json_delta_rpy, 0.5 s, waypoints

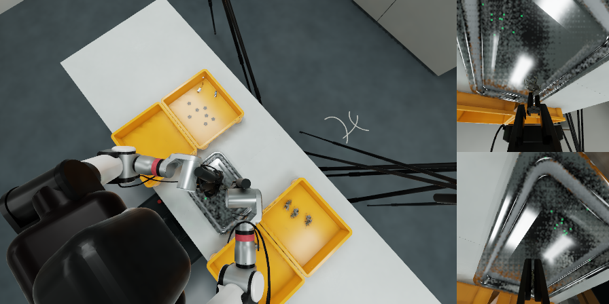R 303 -40 55, 0 0 -100, -86 -51 0, 3. L 273 13 109, 10 -18 -98, 86 51 0, 18. Camera 301 -21 1019, 12 14 -98, 78 -63 0

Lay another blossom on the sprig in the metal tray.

{"right": {"position": {"x": 0.1, "y": 0.3, "z": 0.0}, "rotation": {"roll": 0.0, "pitch": 0.0, "yaw": 0.1}, "grip": 0.00}, "left": {"position": {"x": 6.2, "y": -11.9, "z": -12.5}, "rotation": {"roll": -0.2, "pitch": 0.1, "yaw": 0.1}, "grip": 0.25}}
